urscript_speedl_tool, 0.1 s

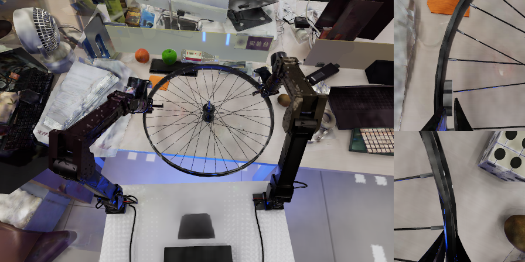R 298 815 617, -8 98 19, 92 0 39, 10. L -220 777 538, 4 85 52, 100 0 -9, 8. Camera 896, -1 88 47, 100 1 0

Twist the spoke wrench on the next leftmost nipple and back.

speedl(in_tool([-0.005, 0.000, 0.000, 0.00, 0.00, 0.00]), a=5) # right
rq_move(255) # right
speedl(in_tool([-0.023, 0.001, -0.014, 0.01, 0.58, 0.00]), a=5) # left
rq_move(255) # left
